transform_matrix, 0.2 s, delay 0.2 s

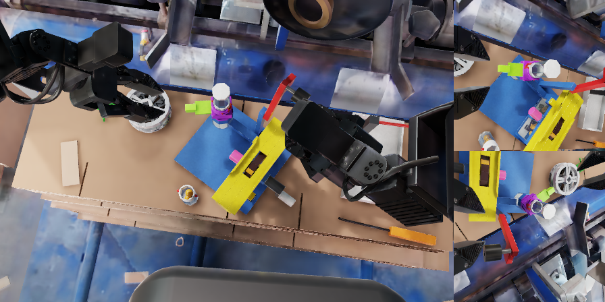R 366 -66 154, 51 34 -79, 82 -46 33, 37. L 391 197 95, 15 -55 -82, -97 -24 -1, 36. Camera 148 24 773, 25 4 -97, 16 -99 0
right matrix: 0.253 0.824 0.507 0.366 0.819 -0.461 0.341 -0.066 0.514 0.329 -0.792 0.154; gripper: 0.037
left matrix: 0.197 -0.970 0.145 0.391 -0.800 -0.245 -0.547 0.197 0.566 -0.008 -0.824 0.095; gripper: 0.036

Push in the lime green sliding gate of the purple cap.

right matrix: 0.365 0.867 0.339 0.293 0.678 -0.497 0.541 -0.089 0.638 0.033 -0.770 0.066; gripper: 0.038
left matrix: 0.165 -0.977 0.138 0.406 -0.752 -0.215 -0.623 0.184 0.638 -0.001 -0.770 0.060; gripper: 0.034
